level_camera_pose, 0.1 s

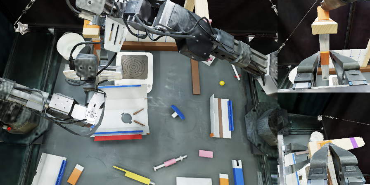R -114 426 363, -75 48 45, 24 -44 87, 0. L -121 528 350, 3 -1 100, 100 0 -3, 22. Camera 836, 0 93 36, 100 0 0
R472606341425548545524456587000 L470632338503499600600500497022

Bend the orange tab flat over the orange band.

R472606342426548546525456586000 L470632337503500600600500497007
